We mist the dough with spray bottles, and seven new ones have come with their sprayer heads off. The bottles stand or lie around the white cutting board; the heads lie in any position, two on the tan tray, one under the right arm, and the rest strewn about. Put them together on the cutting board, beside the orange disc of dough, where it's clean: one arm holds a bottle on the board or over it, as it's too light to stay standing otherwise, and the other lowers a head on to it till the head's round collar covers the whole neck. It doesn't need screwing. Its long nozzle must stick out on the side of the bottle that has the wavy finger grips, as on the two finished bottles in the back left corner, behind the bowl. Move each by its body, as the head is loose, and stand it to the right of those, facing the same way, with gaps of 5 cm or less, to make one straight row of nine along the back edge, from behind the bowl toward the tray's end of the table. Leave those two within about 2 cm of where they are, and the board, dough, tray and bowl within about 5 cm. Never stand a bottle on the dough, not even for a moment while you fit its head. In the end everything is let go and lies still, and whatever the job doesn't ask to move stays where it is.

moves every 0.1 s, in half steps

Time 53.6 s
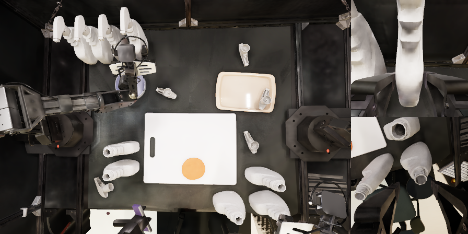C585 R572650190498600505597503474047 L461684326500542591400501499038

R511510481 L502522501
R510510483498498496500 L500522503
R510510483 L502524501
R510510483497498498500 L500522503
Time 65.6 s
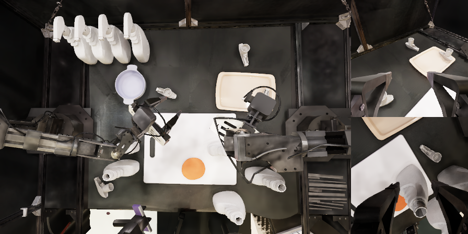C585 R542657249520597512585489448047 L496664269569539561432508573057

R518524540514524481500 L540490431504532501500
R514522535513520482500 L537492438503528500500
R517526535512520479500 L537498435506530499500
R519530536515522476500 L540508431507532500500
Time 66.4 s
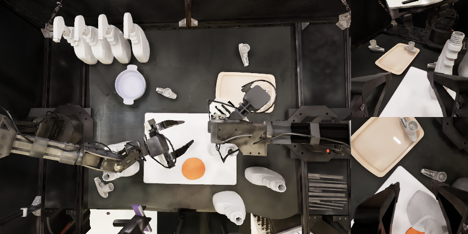C585 R546666260545587518565482427047 L507666247586537536461502592057

R522532528514520478500 L529522447502522501500
R525540530517522473500 L533528447503522502500
R528548533520526470500 L532532449502520504500
R530550534521526468500 L526532457500516503500
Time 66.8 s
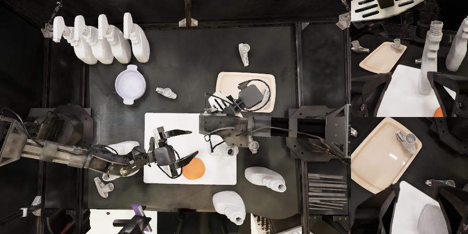C585 R549672265558579519554480418047 L511670240589537527471500596057

R532552531522526466500 L522530466499512502500
R534552527522524466500 L520530472499510502500
R536552526523524465500 L520528475499510502500
R538552523523522465500 L520528475499510502500
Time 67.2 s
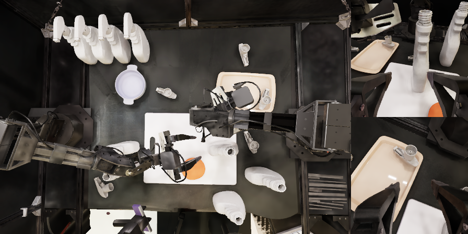C585 R553681270575564519538483409047 L514675235590538521477499597057

R542554521523520465500 L518528478500508503500
R543548519523518468500 L517526483499506502500
R532532511518512476500 L512518487
R530524507514510478500 L510516490
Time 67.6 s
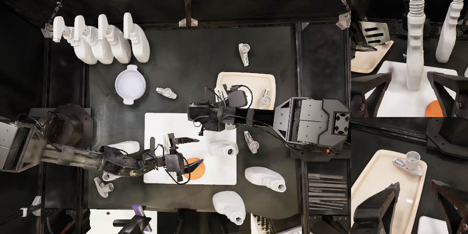C585 R559691273587546517524490404047 L517679232590539517482498598057

R529524504512508479500 L511512491497502500500
R531522505511508481500 L510514493
R526516504512506484500 L509512494
R520510502508504489500 L506508495
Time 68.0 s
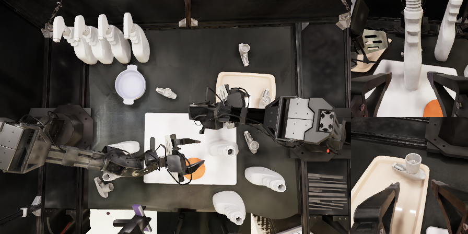C585 R563695274592536517520494402047 L518682231590540516483498598057

R519506501507504490500 L506506495497502500500
R520504500505504489500 L507508497
R520506500507504487500 L508510496
R520506500508504489500 L507512497
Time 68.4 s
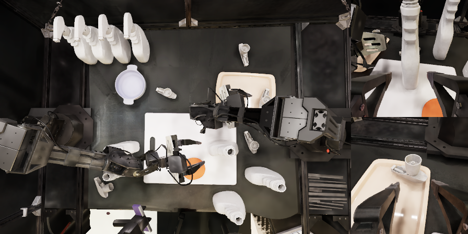C585 R565697275593532516518496402047 L518683230590540515484499599057

R522506501508504489500 L510510497
R517502500506502492500 L508508499
R513498499502502494500 L506502499
R508496499 L504500501
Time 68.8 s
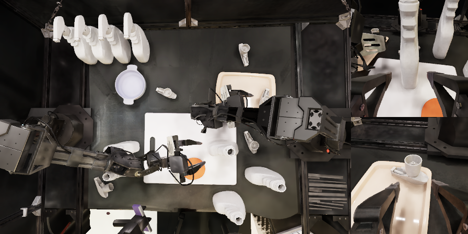C585 R566698275594529516518498402047 L519684230590541515484499599057

R508494499 L504498501
R508494499
R508494499
R507496497
R503496500
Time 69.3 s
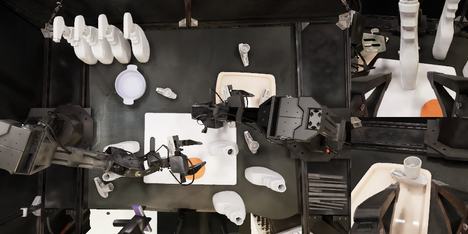C585 R567698275595527516517497402047 L519684230590540515484499599057

R503496500
hold
hold
hold
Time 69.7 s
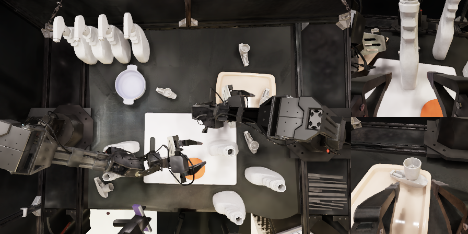C585 R567698275595527516517498401047 L519684230590540515484499599057

hold
hold
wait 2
R513508507503504502500 L519508504
R526512512504508505500 L535516506499500502500
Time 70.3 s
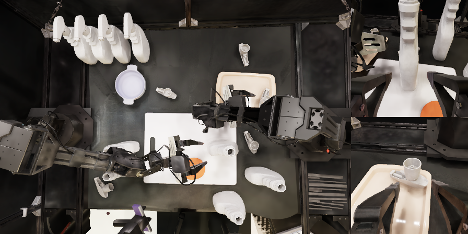C585 R568698275595527516517499401047 L520685230590540515484500599057

R522510511502506504500 L530516507
R524508508 L527514507
R525510503 L528512506
R525508503 L528514506
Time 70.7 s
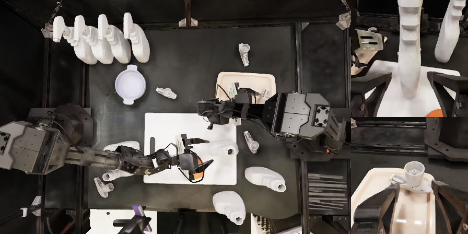C585 R573700276595529513514500401047 L526688231590541515483500599057

R522508504 L525508503
R515504503 L516506502
R510504503 L513504499
R510504503 L513504502
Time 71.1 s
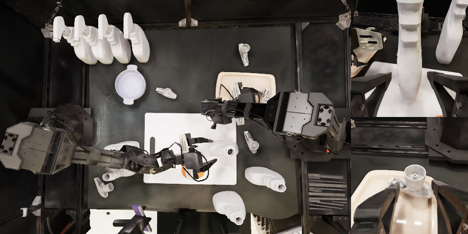C585 R575701277595529513514500401047 L529689232590541515484500599057

R513504502 L515508503
R515504503 L516504502
R512504504 L516504502
R508504503 L510500503
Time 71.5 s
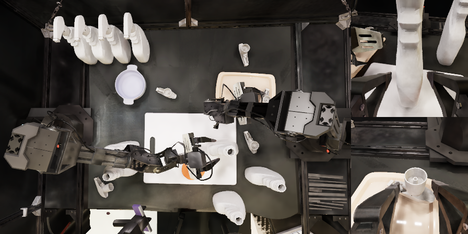C585 R578701277595529513514500401047 L532690232590541515483500599057

R504502501 L504500501
L502498501499500502496
hold
hold
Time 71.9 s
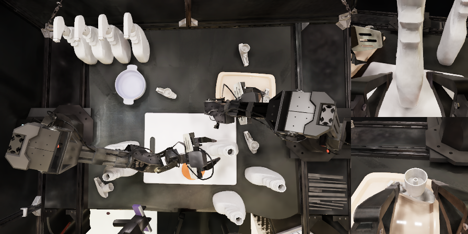C585 R578701277595529513514500401047 L532691232590542515483501599053

hold
hold
hold
R502500501501500498494 L500498500501500498460
